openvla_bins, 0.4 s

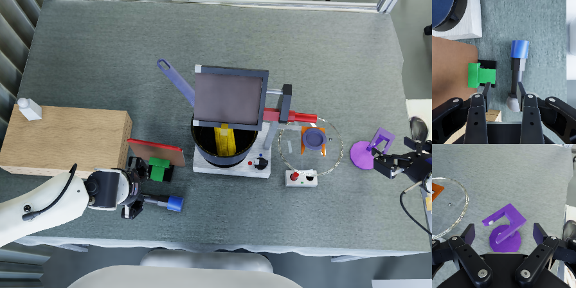R 430 3 906, -24 -43 87, 95 -29 11, 87. L -169 107 883, 20 13 97, -11 99 -11, 39. Camera 988, 0 -36 -93

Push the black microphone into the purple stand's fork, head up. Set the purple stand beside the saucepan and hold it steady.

128 128 128 128 128 128 255 126 144 151 107 109 139 116
